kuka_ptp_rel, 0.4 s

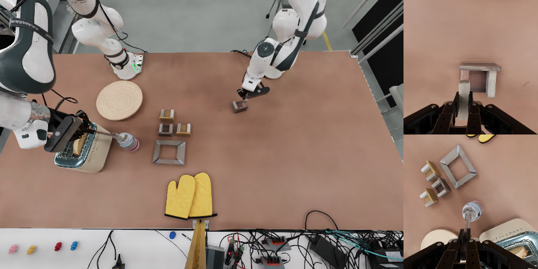R joints 36 17 -39 -89 21 92 -59, 590 -427 341, -16 17 -97, 81 -54 -23, 8. L joints -20 -10 -25 -164 -9 154 -53, 265 286 87, 0 0 -100, 29 -96 0, 17. Camera 828 28 931, -35 -1 -94, 0 100 -1

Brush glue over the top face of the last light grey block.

R: GRIP(0.0)
L: PTP_REL {A1 -0.19, A2 -0.07, A3 0.12, A4 -0.05, A5 -0.06, A6 0.00, A7 -0.02}
L: GRIP(0.1)
